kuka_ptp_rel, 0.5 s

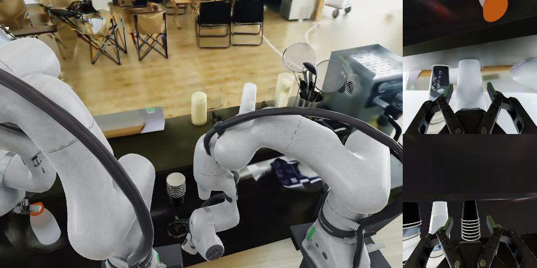R joints 55 78 7 -102 -133 114 -4, 378 107 62, 86 18 -47, -20 98 0, 90. L joints 64 22 -10 -140 -110 130 -17, 432 638 392, 88 -7 -47, 7 100 -1, 91. Camera -462 205 1209, 76 -15 -63, -18 -98 1

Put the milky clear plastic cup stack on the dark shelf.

R: GRIP(90.5)
L: PTP_REL {A1 -0.02, A2 0.02, A3 -0.04, A4 0.05, A5 0.00, A6 0.05, A7 -0.05}
L: GRIP(86.9)
